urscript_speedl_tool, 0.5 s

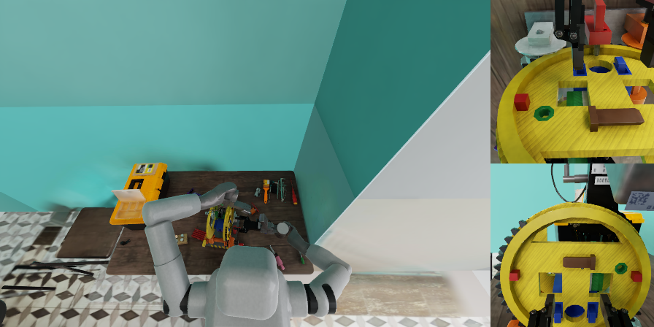R -63 1035 413, -99 -3 14, 14 0 99, 52. L -159 1008 460, -28 96 2, -13 -2 -99, 18. Camera 1192, -1 77 64, 100 1 0

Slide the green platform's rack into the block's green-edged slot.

speedl(in_tool([0.000, 0.000, 0.000, 0.00, 0.00, 0.00]), a=5) # right
rq_move(63) # right
speedl(in_tool([0.000, 0.001, 0.002, 0.01, 0.00, 0.00]), a=5) # left
rq_move(101) # left
